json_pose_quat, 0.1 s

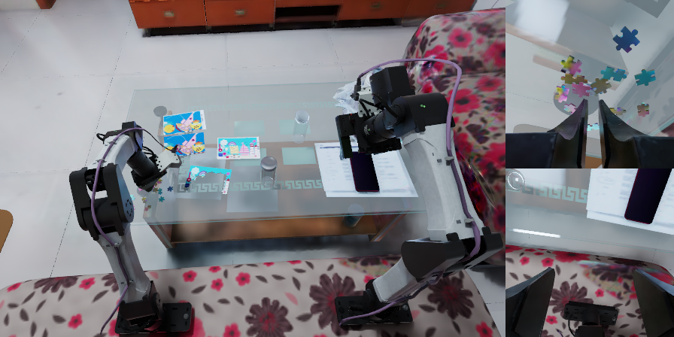R 326 -253 287, 48 7 -87, 15 -99 0, 85. L 402 372 23, 6 -16 -98, -91 -42 2, 11. Camera -110 26 879, 56 -1 -83, -3 -100 -1
{"right": {"position": [0.326, -0.253, 0.287], "rotation": [0.018, -0.965, -0.071, -0.252], "gripper": 0.085}, "left": {"position": [0.402, 0.372, 0.023], "rotation": [0.054, 0.841, -0.534, 0.069], "gripper": 0.011}}

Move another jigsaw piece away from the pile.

{"right": {"rotation": [0.018, -0.965, -0.072, -0.252]}, "left": {"position": [0.400, 0.371, 0.038], "rotation": [0.045, 0.898, -0.431, 0.074], "gripper": 0.012}}
